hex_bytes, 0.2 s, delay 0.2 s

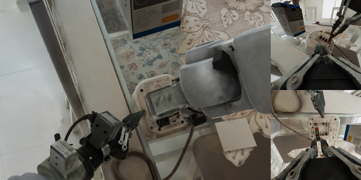R 94 742 437, -5 92 38, -36 -37 86, 14. L 16 759 437, 64 23 73, 75 1 -66, 0. Camera 815, 0 84 55, 100 0 0

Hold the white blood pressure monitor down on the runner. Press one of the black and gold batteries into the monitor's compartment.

823809841800800800FFF800800800800800800FFF
